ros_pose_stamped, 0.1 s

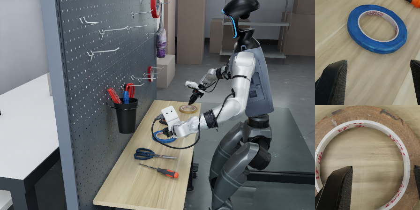R 262 -351 43, 56 3 -83, 4 -100 -2, 41. L 270 194 124, 43 -80 -41, -79 -55 25, 42. Camera 45 1294 664, 23 -90 -36, -97 -24 0
right_pose: {position: {x: 0.2615, y: -0.3509, z: 0.0425}, orientation: {x: -0.957, y: -0.015, z: -0.291, w: 0.013}}
right_gripper: {position: 0.0412}
left_pose: {position: {x: 0.2704, y: 0.1945, z: 0.1239}, orientation: {x: 0.774, y: -0.327, z: 0.421, w: 0.341}}
left_gripper: {position: 0.0419}

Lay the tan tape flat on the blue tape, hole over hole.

right_pose: {position: {x: 0.2600, y: -0.3755, z: 0.0408}, orientation: {x: -0.952, y: 0.077, z: -0.297, w: -0.016}}
right_gripper: {position: 0.0419}
left_pose: {position: {x: 0.2703, y: 0.1945, z: 0.1240}, orientation: {x: 0.774, y: -0.327, z: 0.422, w: 0.341}}
left_gripper: {position: 0.0423}
